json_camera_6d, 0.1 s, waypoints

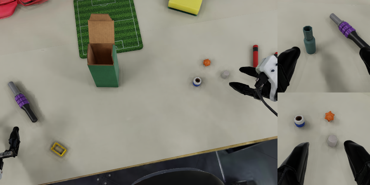R 269 -39 673, -66 -30 69, 62 -73 28, 50. L -356 106 622, -15 -73 66, 98 -18 3, 81. Camera 672, 0 -35 -94
{"right": {"position": [0.269, -0.039, 0.673], "rotation": [-0.416, -0.612, -0.673, 0.624, -0.730, 0.278], "gripper": 0.050}, "left": {"position": [-0.356, 0.106, 0.622], "rotation": [-0.098, -0.656, -0.749, 0.983, -0.180, 0.029], "gripper": 0.081}}

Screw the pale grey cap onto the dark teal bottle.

{"right": {"position": [0.269, -0.039, 0.673], "rotation": [-0.416, -0.610, -0.674, 0.626, -0.730, 0.274], "gripper": 0.050}, "left": {"position": [-0.374, 0.106, 0.618], "rotation": [-0.082, -0.656, -0.750, 0.982, -0.182, 0.052], "gripper": 0.082}}
